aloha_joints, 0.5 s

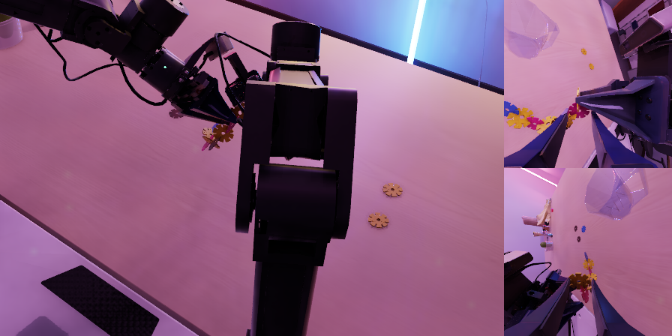R joints 33 87 63 -15 -22 53, 326 -14 163, 36 71 -61, -3 -64 -76, 31. L joints -34 87 59 -14 22 -32, 306 3 152, 33 -72 -62, -35 -70 62, 31. Camera -268 -476 707, 60 45 -66, 60 -80 0
[-0.598, 1.511, 1.036, -0.244, 0.392, -0.554, 0.36, 0.577, 1.525, 1.095, -0.266, -0.379, 0.925, 0.36]

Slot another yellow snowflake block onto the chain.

[-0.600, 1.513, 1.031, -0.259, 0.404, -0.559, 0.00, 0.579, 1.524, 1.096, -0.275, -0.386, 0.928, 0.00]
